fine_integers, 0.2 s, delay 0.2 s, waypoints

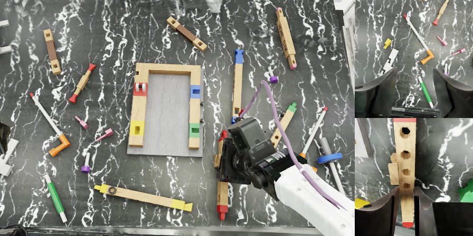R 203 -153 22, 26 23 -94, -3 -97 -25, 20. L 228 326 236, 75 7 -66, 15 -99 6, 52. Camera 61 -27 803, 34 0 -94, 4 -100 2
20308,-15278,2184,-28721,866,-3771,2002,22752,32589,23628,-28441,-2605,-12965,5218

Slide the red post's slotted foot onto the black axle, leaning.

21259,-14225,6610,-28699,831,-3704,726,26516,27043,27184,-29197,-1603,-14367,3789
